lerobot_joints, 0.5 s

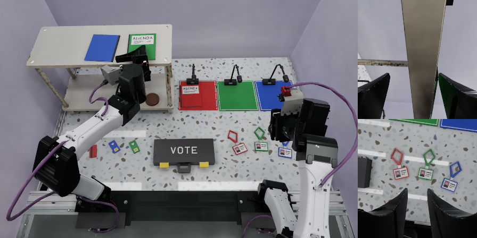R joints -10 43 61 -61 -14 -13, 198 -311 244, 73 10 -67, 14 -99 0, 28. L joints -31 84 63 15 -40 -93, 445 137 331, 98 17 -8, 9 -1 100, 76. Camera -176 -5 964, 49 2 -87, 0 -100 -2
{"right_j1.pos": -9.9, "right_j2.pos": 43.4, "right_j3.pos": 61.2, "right_j4.pos": -61.1, "right_j5.pos": -13.6, "right_j6.pos": -13.0, "right_grip.pos": 33, "left_j1.pos": -30.8, "left_j2.pos": 84.0, "left_j3.pos": 63.0, "left_j4.pos": 14.9, "left_j5.pos": -40.3, "left_j6.pos": -92.8, "left_grip.pos": 88}

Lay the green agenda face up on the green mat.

{"right_j1.pos": -9.9, "right_j2.pos": 43.4, "right_j3.pos": 61.2, "right_j4.pos": -60.9, "right_j5.pos": -13.5, "right_j6.pos": -13.0, "right_grip.pos": 34, "left_j1.pos": -30.3, "left_j2.pos": 84.2, "left_j3.pos": 59.2, "left_j4.pos": 17.9, "left_j5.pos": -40.3, "left_j6.pos": -93.6, "left_grip.pos": 89}
